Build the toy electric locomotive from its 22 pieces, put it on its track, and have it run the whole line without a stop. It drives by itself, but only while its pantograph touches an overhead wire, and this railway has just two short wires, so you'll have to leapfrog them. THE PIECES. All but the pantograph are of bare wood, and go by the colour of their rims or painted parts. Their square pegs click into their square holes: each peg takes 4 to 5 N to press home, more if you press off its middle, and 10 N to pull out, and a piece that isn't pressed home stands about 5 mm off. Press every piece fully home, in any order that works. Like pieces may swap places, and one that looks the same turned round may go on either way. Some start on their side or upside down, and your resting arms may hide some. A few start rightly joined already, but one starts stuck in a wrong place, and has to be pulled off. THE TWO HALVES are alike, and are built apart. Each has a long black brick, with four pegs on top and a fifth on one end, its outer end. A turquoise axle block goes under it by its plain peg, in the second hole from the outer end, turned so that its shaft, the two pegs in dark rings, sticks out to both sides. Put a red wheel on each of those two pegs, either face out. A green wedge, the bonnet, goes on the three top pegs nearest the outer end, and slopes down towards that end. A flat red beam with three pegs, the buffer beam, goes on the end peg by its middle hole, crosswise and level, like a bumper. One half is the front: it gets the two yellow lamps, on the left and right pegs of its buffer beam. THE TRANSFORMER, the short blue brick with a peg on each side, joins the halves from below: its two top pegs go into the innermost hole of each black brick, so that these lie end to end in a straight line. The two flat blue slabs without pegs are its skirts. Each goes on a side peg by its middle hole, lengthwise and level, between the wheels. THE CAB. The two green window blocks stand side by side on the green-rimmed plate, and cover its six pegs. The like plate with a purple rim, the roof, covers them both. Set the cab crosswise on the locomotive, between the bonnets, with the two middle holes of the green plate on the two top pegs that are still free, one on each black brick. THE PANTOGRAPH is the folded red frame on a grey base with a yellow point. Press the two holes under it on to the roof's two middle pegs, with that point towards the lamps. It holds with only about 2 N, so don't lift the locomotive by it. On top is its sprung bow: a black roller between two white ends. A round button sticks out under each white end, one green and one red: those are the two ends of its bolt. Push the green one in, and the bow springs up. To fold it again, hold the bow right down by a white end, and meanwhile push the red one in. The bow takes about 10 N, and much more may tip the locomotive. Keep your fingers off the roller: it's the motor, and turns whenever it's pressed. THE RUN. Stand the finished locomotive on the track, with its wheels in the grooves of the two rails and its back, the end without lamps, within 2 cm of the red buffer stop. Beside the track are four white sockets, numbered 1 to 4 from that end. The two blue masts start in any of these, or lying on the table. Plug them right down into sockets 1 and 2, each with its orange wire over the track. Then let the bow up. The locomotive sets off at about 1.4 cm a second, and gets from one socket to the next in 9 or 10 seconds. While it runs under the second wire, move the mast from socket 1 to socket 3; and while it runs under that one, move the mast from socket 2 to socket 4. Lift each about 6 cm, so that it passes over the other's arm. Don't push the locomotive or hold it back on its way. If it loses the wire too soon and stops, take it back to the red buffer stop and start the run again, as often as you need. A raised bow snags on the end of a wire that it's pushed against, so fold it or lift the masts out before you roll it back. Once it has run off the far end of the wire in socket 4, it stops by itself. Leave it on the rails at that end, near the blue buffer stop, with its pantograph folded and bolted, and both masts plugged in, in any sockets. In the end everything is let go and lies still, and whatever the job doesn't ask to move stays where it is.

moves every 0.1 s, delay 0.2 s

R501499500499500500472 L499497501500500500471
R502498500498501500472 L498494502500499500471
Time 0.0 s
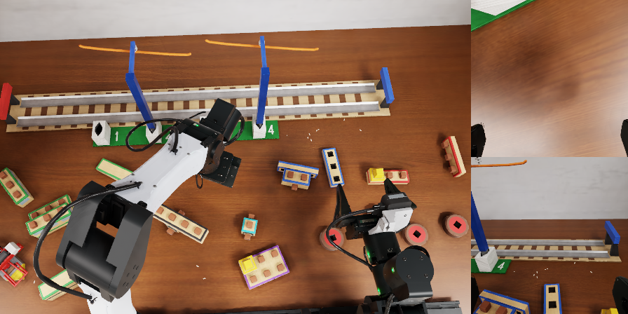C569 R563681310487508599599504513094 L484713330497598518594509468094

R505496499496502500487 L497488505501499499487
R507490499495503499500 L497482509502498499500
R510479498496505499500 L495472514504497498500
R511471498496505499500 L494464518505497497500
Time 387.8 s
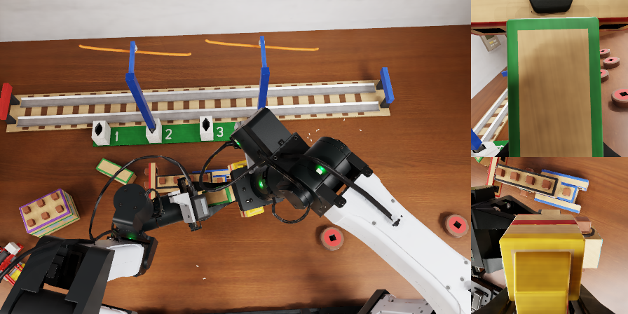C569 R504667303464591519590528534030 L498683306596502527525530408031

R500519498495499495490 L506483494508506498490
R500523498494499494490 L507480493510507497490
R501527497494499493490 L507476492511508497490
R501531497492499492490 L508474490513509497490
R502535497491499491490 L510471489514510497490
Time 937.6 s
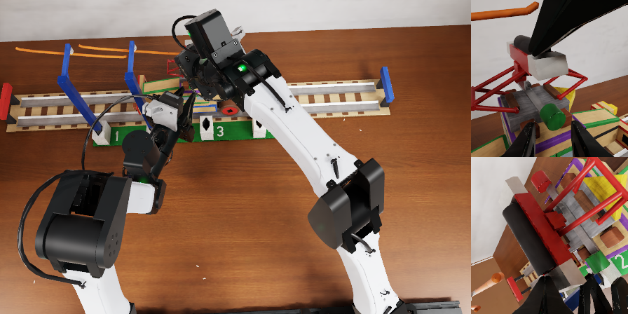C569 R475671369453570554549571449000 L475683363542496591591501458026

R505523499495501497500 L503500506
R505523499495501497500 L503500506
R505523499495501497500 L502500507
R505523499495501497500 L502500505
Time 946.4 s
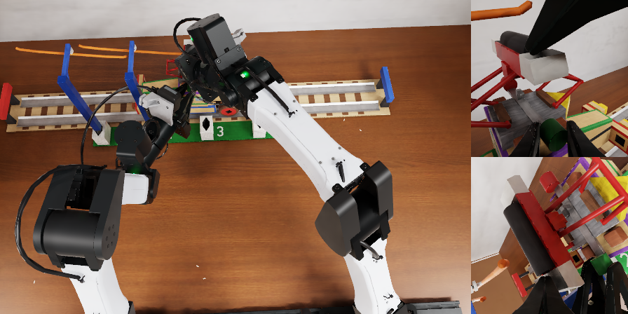C569 R474670368451567556547574453000 L476683365553497585585501447020

R506525502495502496500 L503500498
R506525502495502496500 L503500499
R505525502495501496500 L503500499
R505525502495502496500 L502500499
R505525502495502496500 L502500499
R505525502495501496500 L502500499
R505525502495501496500 L502500499
R505525502495501496500 L502500499
R505525502495501496500 L502500499
R505525502495501496500
R505525501495501496500
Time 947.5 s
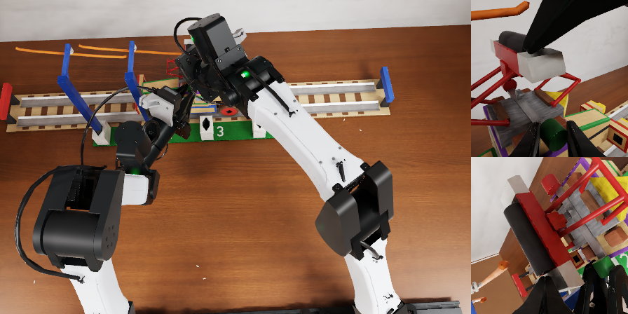C569 R475670368451567556547574452000 L476683365554497584584501446020

R500500500500500500500 L500500500
hold
R500503500
R500508500
R500512500
R499514500497500498500
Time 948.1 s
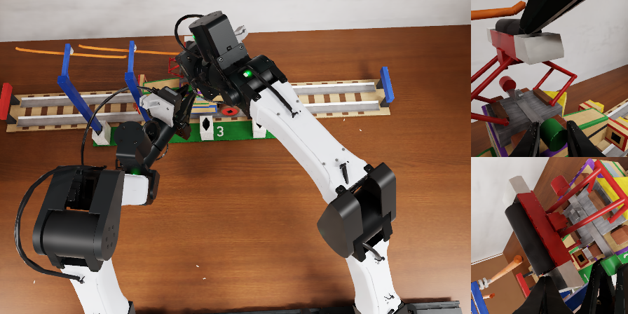C569 R475667368450565557546576454000 L476683364554497584584501446020

R499515500497500498500
R499514500497500498500
R499514500497500498500 L499500503500496500500
R499514501497500498500 L499500506500493500500
R499514500497500498500 L499500508500490500500
R498515500497499499500 L497500509500487499500
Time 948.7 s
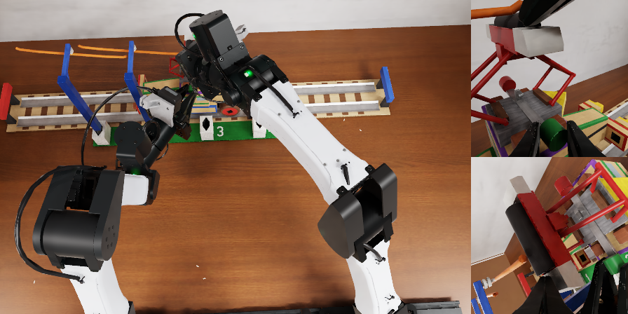C569 R475667368450565558546576454000 L477683364554497584584501446020

R497516499497499499500 L496500509500487499500
R496518497496498499500 L493500510500487500500
R494519497496498498500 L491500509500489500500
R493520496495497499500 L490500509500490500500
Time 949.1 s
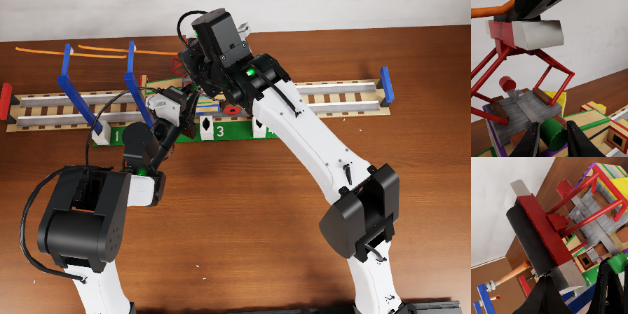C569 R477666369452564559545576454000 L479683365550497586586500450020

R493520496495497499500 L490500508500490500500
R493520496495497499500 L490500508500490500500
R493520496495497499500 L490500508500491500500
R493520496495497499500 L490500508500491500500
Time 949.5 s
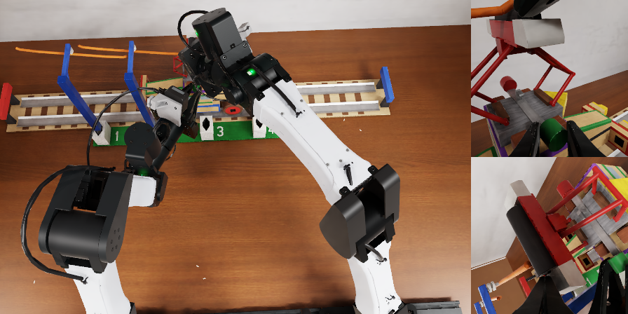C569 R477665369452564560545576454000 L479683365549497587587500451020

R493519496495497499500 L490500508500491500500
R493520496495497499500 L490500508500491500500
R493519497496497499500 L490500508500491500500
R492520496496497499500 L490500508500491500500
R493520496495497499500 L490500508500492500500
R493520496495497499500 L490500507500492500500
R493520496495497499500 L490500507500493500500
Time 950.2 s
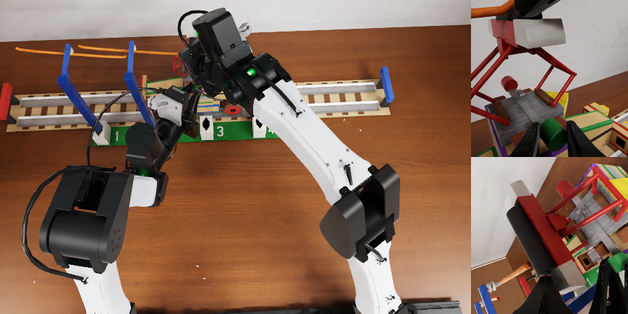C569 R477665369452564560545576454000 L479683365548497588588500452020

R493520496495497499500 L491500506500493500500
R493520496495497499500 L491500506500494500500
R493520496495497499500 L491500506500494500500
R493520496495497499500 L490500506500494500500
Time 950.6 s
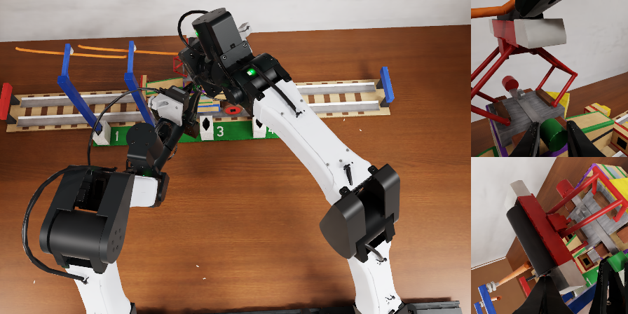C569 R477665369452564560545576454000 L479683366547497588588500453020

R493520496495497499500 L490500506500494500500
R493520496495497499500 L490500508500492500500
R493520496495497499500 L490500510500491500500
R493519496496497499500 L490500511500490500500
R493520496495497499500 L490500513500490500500
R493520496495497499500 L490500512500491500500
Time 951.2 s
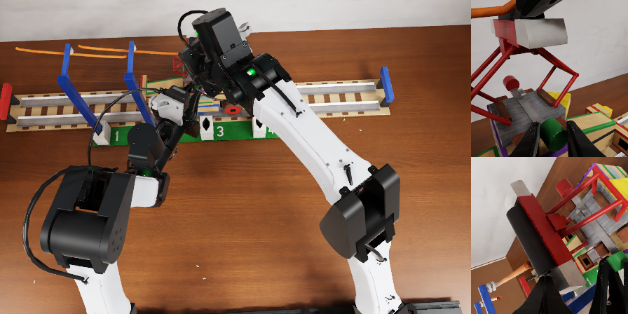C569 R477665369452564560545576454000 L479683366545497589589500455020

R493520496495497499500 L490500511500492500500
R493520496495497499500 L490500510500493500500
R493520496495497499500 L490500510500494500500
R493520496495497499500 L490500510500494500500
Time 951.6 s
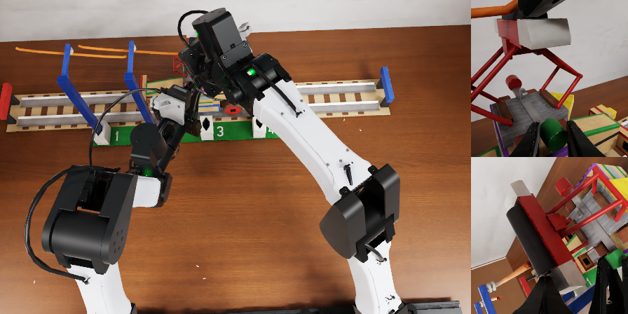C569 R477665369452564560545576454000 L479683366543497590590500457020

R493520496495497499500 L490500510501494500500
R493520496495497499500 L490500510501494500500
R493520496495497499500 L490501510500494500500
R493520496495497499500 L490500510500494500500
R493520496495497499500 L490500510500494500500
R493519496496497499500 L490500510500494500500
R493519496496497499500 L490500510501494500500
R493520496495497499500 L490500510501494500500
R493520496495497498500 L491500509501495500500
R493520496495497499500 L491500508501494500500
R492519497496497499500 L491500508501495500500
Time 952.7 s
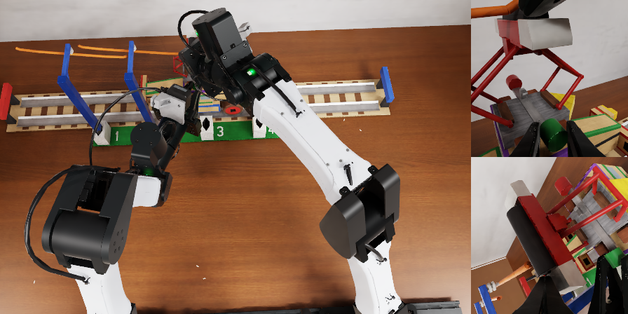C569 R477665369452564560545576454000 L479683367543497590590500457020

R492519497496497499500 L491501508500495500500
R493520496495497499500 L491501508501495500500
R493520496495497499500 L491500508501495500500
R493520496495497499500 L491500508501495500500
R493520496495497499500 L491500508501495500500
R493520496495497499500 L491501508501495500500
R493520496495497499500 L491501508501495500500
R493520496495497499500 L491500507500495500500
R493520496495497499500 L491500506500495500500
R493520496495497499500 L492500506500495500500
R493520496495497499500 L491500506500495500500
R493520496495497499500 L491500506500495500500
R493520496495497499500 L492500506500495500500
R493520496495497499500 L492500506501495500500
R492520496495497499500 L491500506500495500500
R493520496495497499500 L491501506500495500500
R493520496495497499500 L491500506500495500500
R494535494492497496500 L494500504500497500500
R495550492489498494500 L496500502500498500500
R496563491487498492500 L499500501500500500500
R496564491486498492500 L499500500
R498577488484498490500 L497500501
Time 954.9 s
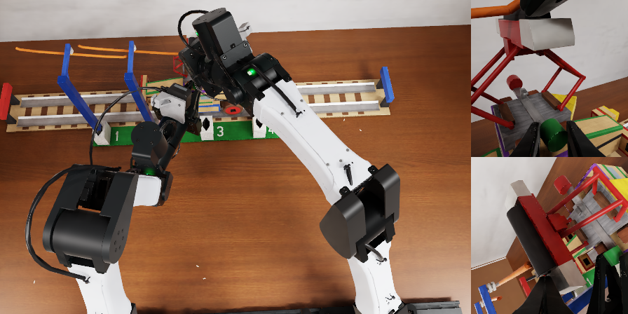C569 R477666369452564560545576454000 L479683367542497591591500458020

R498574488484498490500 L497500501
R497570488485498491500 L497500501
R499580486482498489500 L497500501
R499577486483498489500 L497500501
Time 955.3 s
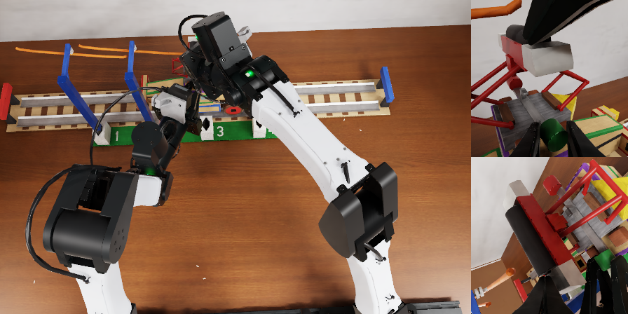C569 R477669369453566559546575452000 L479683367542497591591500458020

R499572486484498490500 L497500501
R501582484482498489500 L497500501500500500500
R501578484482498489500 L497500500
R500574484483498490500 L497500501
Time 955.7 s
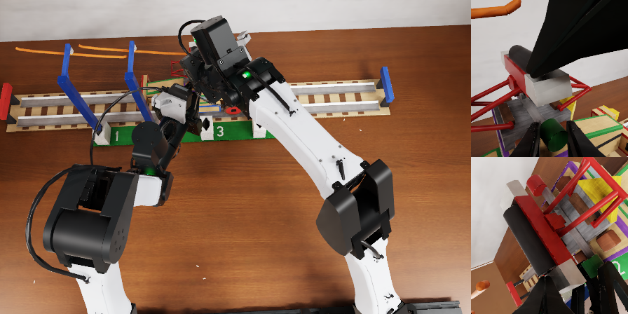C569 R477673369455569557548572450000 L479683367543497590590500457020

R500570484484498490500 L497500500
R500565484485498491500 L498500500
R500564484485498491500
R500564484485498491500
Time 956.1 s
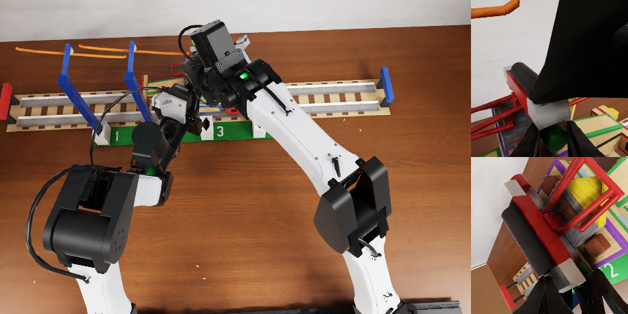C569 R477677369456571555549570448000 L479683367543497590590500457020

R500563484485498491500 L498500500
R500563484485498491500 L498500500
R500563484485498491500
R500563484485498491500
R500563484485498491500
R500563484485498491500
R500563484485498491500
R500563484485498491500
R500563484485498491500
R500563484485498491500
R500500500500500500500 L500500500
hold
R500503499
R500507499
R500511499
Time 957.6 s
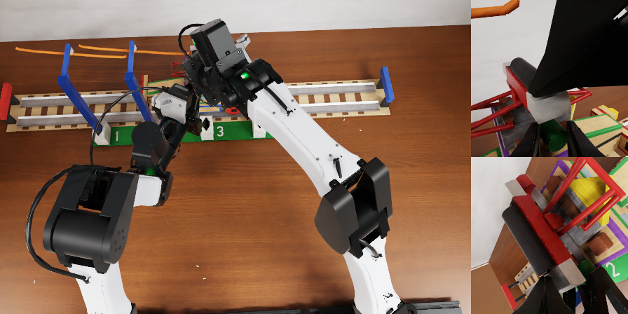C569 R477675369456570556549571449000 L479683367543497590590500457020

R500514499497500498500
R500516499497500498500
R501533497493500495500 L500500500500501500500
R503549495490500492500 L500500499500502500500
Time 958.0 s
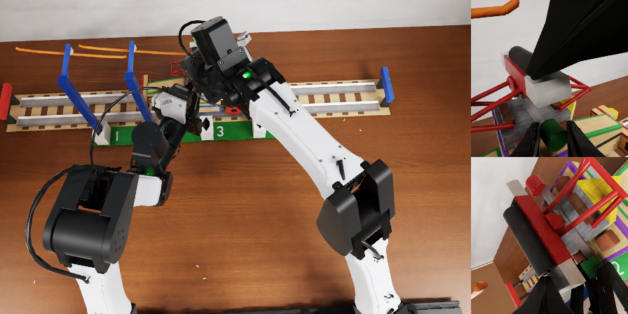C569 R477673369455569557548572450000 L479683367543497590590500457020

R505564493487500490500 L499500499500503500500
R505565493487500490500
R507578490484500488500 L500500498500503500500
R507576490484500488500
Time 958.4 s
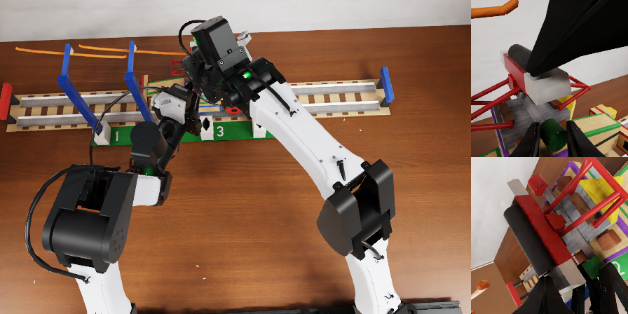C569 R477673369455569557548572450000 L479683367545497589590500455020

R507572490485500489500
R509582487482500487500 L500500498500504500500
R509578487483500487500 L500500498500504500500
R509575487484500488500 L500500498500503500500
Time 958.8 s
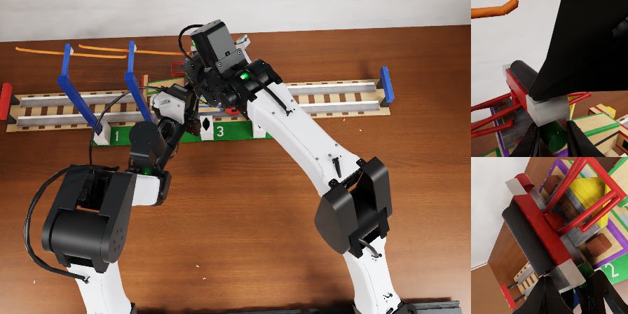C569 R477677369456571555549570449000 L479683367546497589589500454020

R509575488484500488500
R510575488484500488500
R510576488484500488500
R510575488484500488500
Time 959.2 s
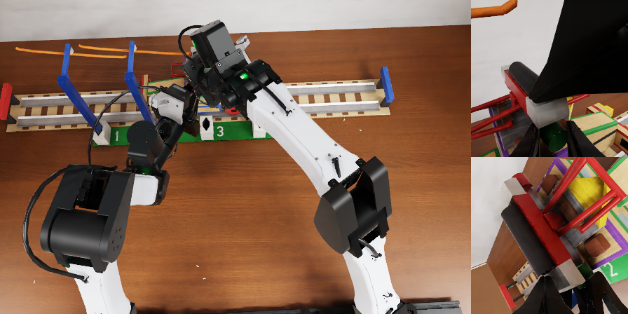C569 R477677369456571555549570448000 L479683366547497588588500453020

R510575488484500488500
R510575488484500488500
R510576488484500488500
R510575488484501488500
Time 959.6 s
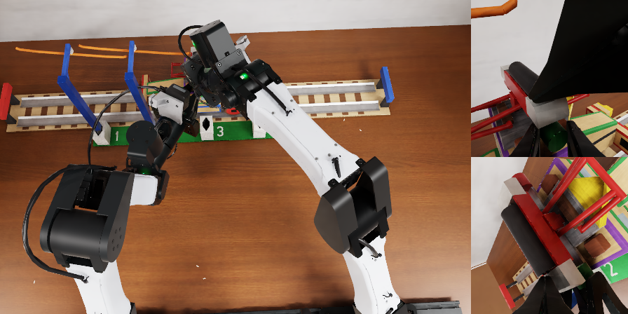C569 R477677369456571555549570448000 L479683366548497588588500452020

R510575488484501488500
R510575488484500488500
R510575488484500488500
R500500500500500500500
L500500500
R501504499
R501505499
R501505499
R501506499
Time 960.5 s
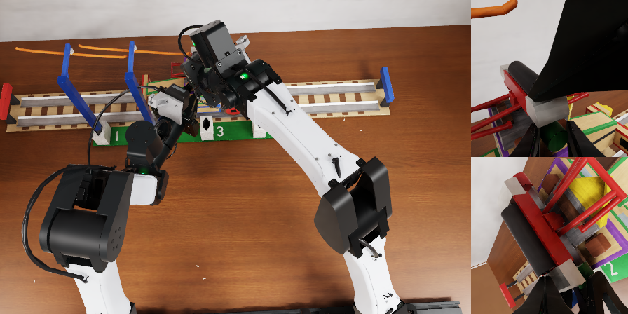C569 R477677368456571555549570449000 L479683366548497588588500452020

R501509500
R501513500498500498500
R501515500497500498500
R501517500497500497500
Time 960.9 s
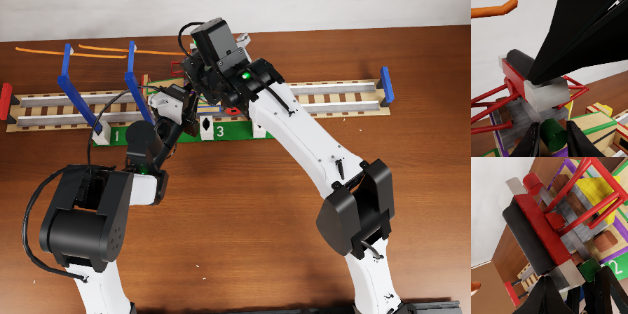C569 R477674368455569556548572450000 L479683366548497587587500452020

R501519500496500497500
R501520500496500497500
R501520500496500497500
R501520500496500497500
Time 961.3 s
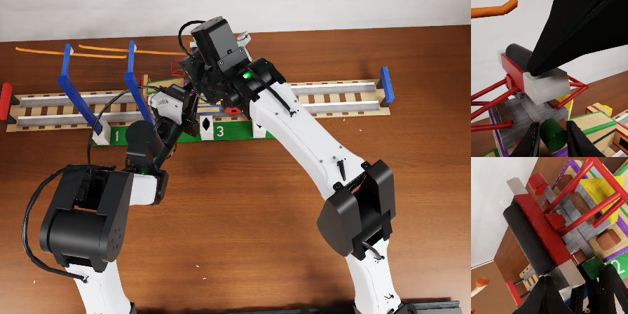C569 R477673368454569557548573450000 L479683366548497587587500452020

R501520500496500497500 L500500500500500500514
R501520500496500497500 L500500500500499500505
R500521499496500497500
R500521499496500497500 L498500501
R500521499496500497500
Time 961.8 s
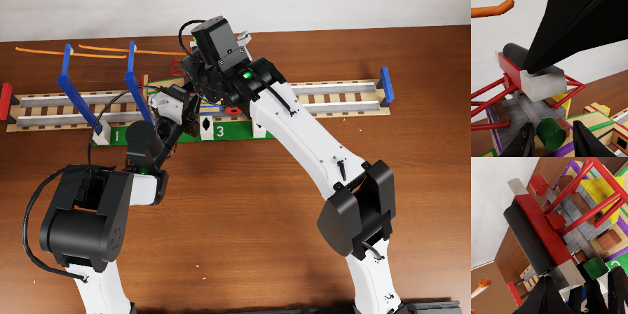C569 R477673369455568557548573451000 L479683366549497587587500451027

R500521499496500497500 L498500501
R500522499496500497500
R500522499496500497500 L499501501500496500500
R500523499495500497500 L499501500501493500500
R501524499495500496500 L499501500502490500500
R500523499495500497500 L500502500501489499500
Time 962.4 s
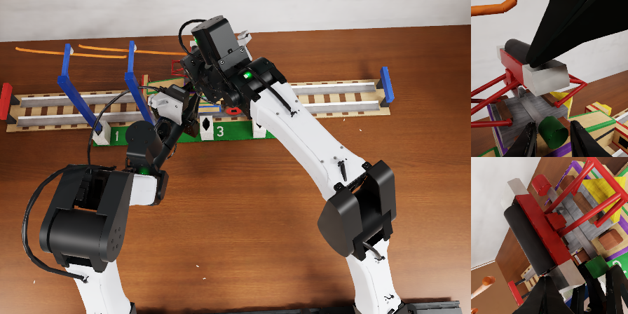C569 R477672369454568557547573451000 L479683366548497588588500452025

R500523499495500497500 L498503500501489500500
R500523499495500497500 L496505500500490500500
R500523499495500497500 L496505501500493500500
R500523499495500497500 L496506501499495501500
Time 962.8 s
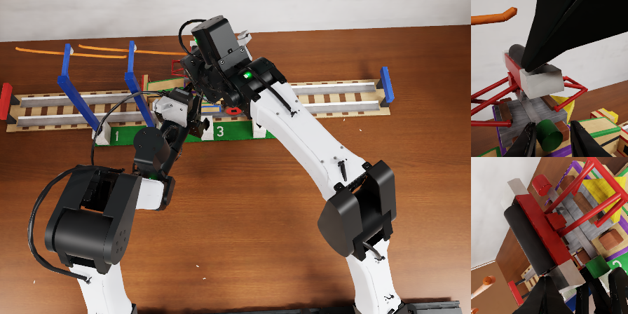C569 R477672369454568557547573451000 L480682365540494591592500460025

R500523499495500497500 L498506501499497501500
R500523499495500497500 L500506501
R500523499495500497500 L501505501
R500523499495500497500 L501505501
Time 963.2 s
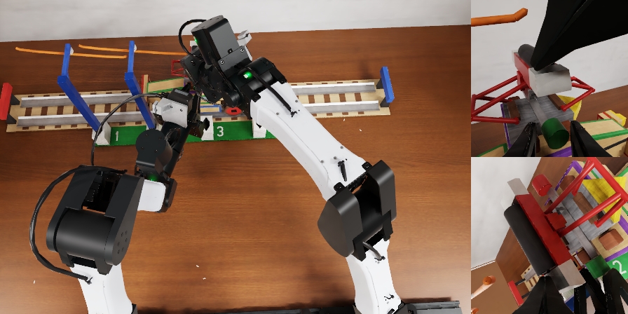C569 R477672369454568557547573451000 L478682365536494593593500464025

R500523499495500497500 L501505501
R500523499495500497500 L501505501
R500523499495500497500 L502505501
R500523499495500497500 L502506500
R500523499495500497500 L502505500
R500523499495500497500 L501505501
R500524499495500497500 L501505501
R500523499495500497500 L502508500498500501500
R500523499495500497500 L503511500497501501500
R500523499495500497500 L504512500497501502500
R500523499495500497500 L504512500497501502500
R500523499495500497500 L503510500497501501500
R500523499495500497500 L503509500
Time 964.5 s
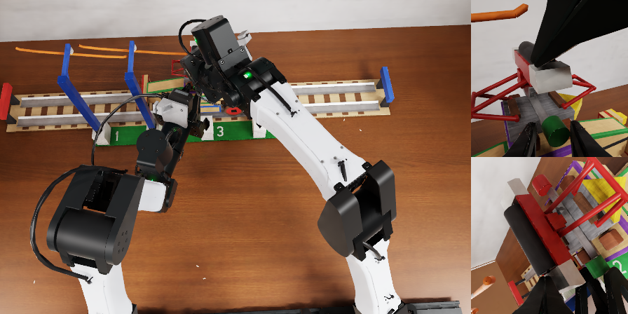C569 R477672369454568557547573451000 L479683365535494593594500465025

R500523499495500497500 L502508500
R500523499495500497500 L502507500
R500523499495500497500 L502507500
R500523499495500497500 L502507500
R500523499495500497500 L502507500
R500523499495500497500 L502507500
R500524499495500497500 L502506500
R500523499495500497500 L502505500
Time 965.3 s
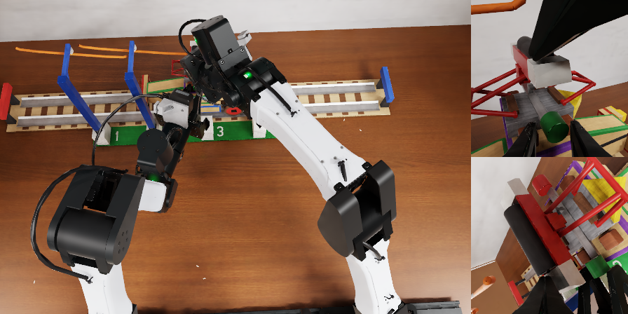C569 R477672369454568557547573451000 L479684365536496593593500464025

R500524499495500497500 L501502500
R500523499495500497500
R500523499495500497500
R500523499495500497500
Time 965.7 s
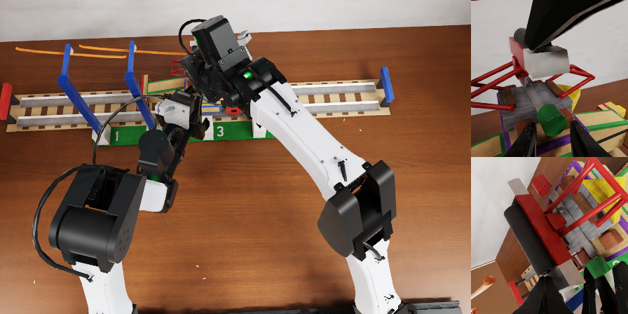C569 R477672369454568557547573451000 L479685365536497593593500464025

R500523499495500497500
R500523499495500497500
R500523499495500497500 L499497500502500500500
R500524499495500497500 L498494501503500500500
R500523499495500497500 L498495501
R500524499495500497500 L499496500
R500524499495500497500 L500496500
R500523499495500497500 L499497500
R500523499495500497500 L499497501
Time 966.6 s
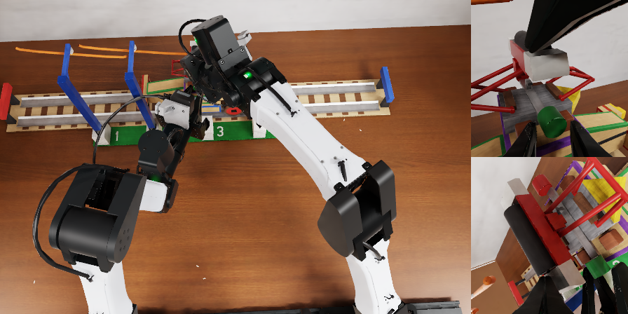C569 R477672369454568557547573451000 L479685365536496593593500464025

R500523499495500497500 L499497500
R500523499495500497500 L500497500
R500523499495500497500 L499497500
R500523499495500497500 L499497501
R500523499495500497500 L499497501
R500523499495500497500 L499497500
R500523499495500497500 L499496500
R500523499495500497500 L499497500
R500523499495500497500 L500496500
R500524499495500497500 L500497500
R500523499495500497500 L499496500
R500523499495500497500 L499496501
R500524499495500497500 L500497500
R500523499495500497500 L501498500
R500524499495500497500 L501498500
R500523499495500497500 L500498500
R500524499495500497500 L500497500
R500524499495500497500 L500497500
R500524499495500497500 L500497500
R500523499495500497500 L500497500
R500523499495500497500 L500497500
R500523499495500497500 L500497500
R500523499495500497500 L500498500
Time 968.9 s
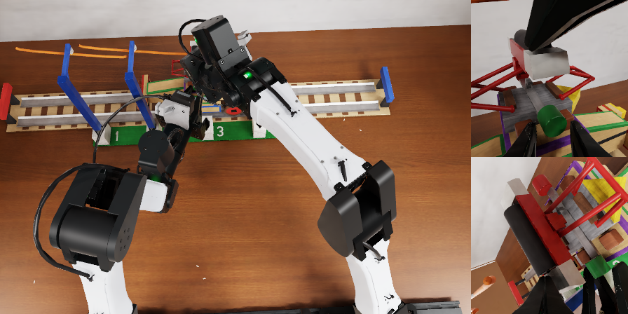C569 R477672369454568557547573451000 L479685365536496593593500464025

R500523499495500497500
R500523499495500497500
R500524499495500497500
R500523499495500497500
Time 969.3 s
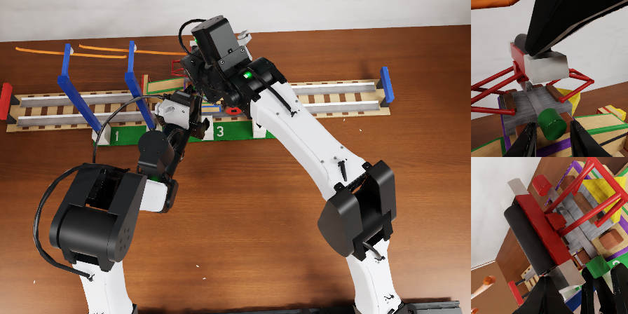C569 R477672369454568557547573451000 L479684365536495593593500464025

R500524499495500497500 L501499501501499500500
R500523499495500497500 L501498501501497499500
R500523499495500497500 L501498502501496499500
R500523499495500497500 L500496503501495499500
R500523499495500497500 L499496503501496499500
R500524499495500497500 L499496503501497499500
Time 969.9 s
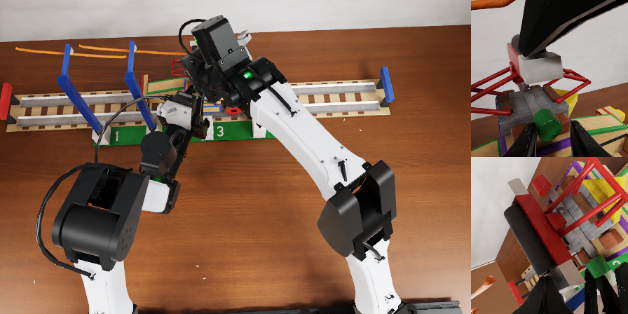C569 R477672369454568557547573451000 L480684365535494594594500465025

R500524499495500497500 L499496503
R500524499495500497500 L499496502
R500524499495500497500 L499496502
R500524499495500497500 L499496503
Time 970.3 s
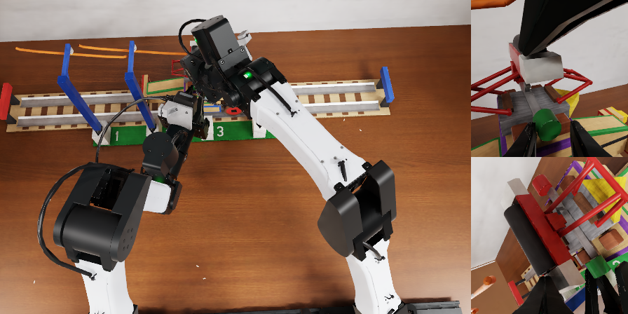C569 R477672369454568557547573451000 L480685365533494594594500467025

R500524499495500497500 L499496503
R500524499495500497500 L499496503
R500523499495500497500 L499496502
R500524499495500497500 L499496502
R500524499495500497500 L499496502
R500524499495500497500 L499496502
R500524499495500497500 L499496502
R500524499495500497500 L499496502
R500524499495500497500 L500496502
R500524499495500497500 L500496502
R500524499495500497500 L501496502
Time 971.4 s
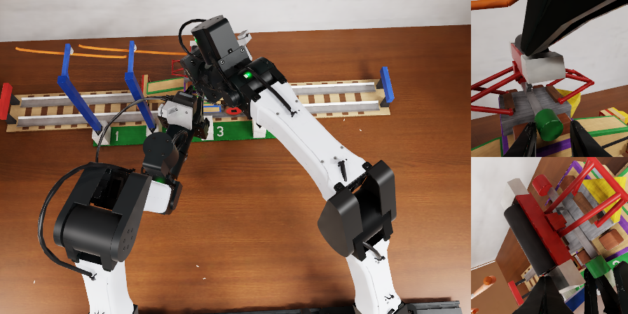C569 R477672369454568557547573451000 L480685365532494595595500468025

R500524499495500497500 L500496502
R500524499495500497500 L500496502
R500523499495500497500 L500496502
R500523499495500497500 L499495503501499499500
R500523499495500497500 L499495503502498499500
R500524499495500497500 L498494503502497499500
R500524499495500497500 L499496502
R500524499495500497500 L499498502
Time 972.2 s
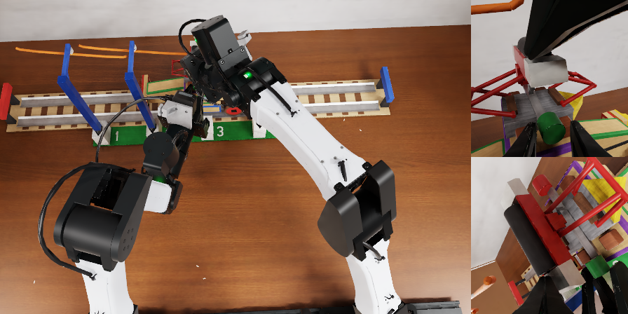C569 R477672369454568557547573451000 L479684366531493595595500469025

R500524499495500497500 L500498502
R500524499495500497500 L500498502
R500524499495500497500 L501498501
R500524499495500497500 L501498501
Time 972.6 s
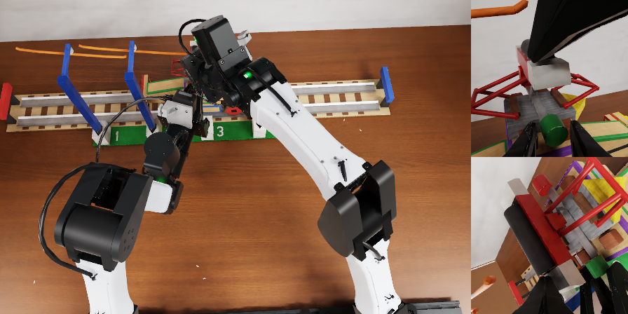C569 R477672369454568557547573451000 L479684366529493595596500471025

R500524499495500497500 L501498501
R500524499495500497500 L501498501
R500524499495500497500 L500498501
R500524499495500497500 L500498501
R500524499495500497500
R500524499495500497500
R500524499495500497500
R500524499495500497500
R500524499495500497500
R500524499495500497500
R500524499495500497500
R500524499495500497500 L500502501
R500524499495500497500 L500503501499500501500
R500524499495500497500 L500504500
R500524499495500497500 L500504500
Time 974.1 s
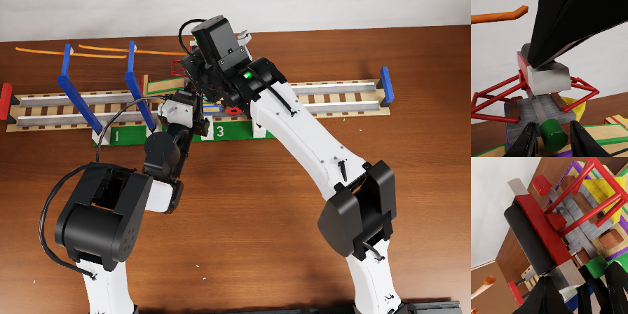C569 R477672369454568557547573451000 L479683366529492595596500471025

R500523499495500497500 L500504500
R500524499495500497500 L500504500
R500524499495500497500 L500503500
R500524499495500497500 L500503500
R500524499495500497500 L500503500
R500524499495500497500 L500502500
R500524499495500497500 L500502500
